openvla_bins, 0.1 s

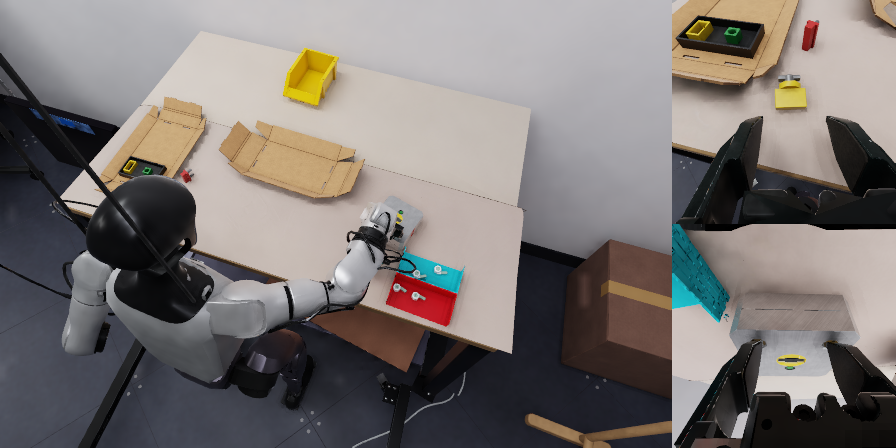R 126 9 1023, 29 8 95, -82 -49 29, 54. L -446 -14 1047, 9 -47 88, 99 9 -6, 51. Camera 937, 0 -50 -86

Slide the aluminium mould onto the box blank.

128 128 128 129 128 129 105 128 128 128 128 128 128 163
